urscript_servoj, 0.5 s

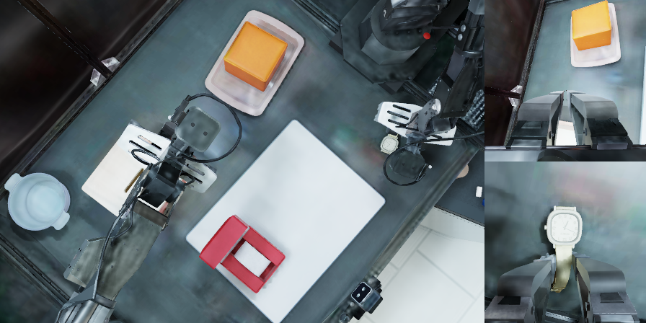R joints 45 -9 58 -2 40 27, -145 -325 20, 0 -1 -100, 94 35 0, 9. L joints 14 5 10 24 35 -4, 173 -9 213, 37 -58 -72, -92 -16 -35, 2. Camera 11 13 848, 7 -7 -100, -76 -65 0
servoj([0.7918, -0.1579, 1.0117, -0.0340, 0.7022, 0.4770]) # right
rq_move(216) # right
servoj([0.2429, 0.0800, 0.1817, 0.4160, 0.6044, -0.0742]) # left
rq_move(248) # left

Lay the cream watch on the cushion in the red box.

servoj([0.7827, -0.2435, 0.9828, -0.0232, 0.8132, 0.4645]) # right
rq_move(248) # right
rq_move(246) # left
